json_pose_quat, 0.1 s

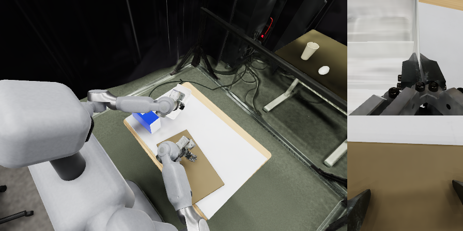R 479 -29 21, 57 -1 -82, -1 -100 0, 88. L 642 233 91, 66 23 -71, 28 -96 -5, 3. Camera 100 -319 1100, 36 43 -83, 77 -64 0
{"right": {"position": [0.479, -0.029, 0.021], "rotation": [0.001, 0.954, -0.007, 0.300], "gripper": 0.088}, "left": {"position": [0.642, 0.233, 0.091], "rotation": [0.076, -0.917, -0.123, -0.373], "gripper": 0.003}}

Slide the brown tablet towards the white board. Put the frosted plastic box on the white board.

{"right": {"position": [0.469, -0.026, 0.011], "rotation": [0.001, 0.958, -0.002, 0.288]}, "left": {"position": [0.642, 0.234, 0.094], "rotation": [0.077, -0.915, -0.123, -0.376], "gripper": 0.000}}
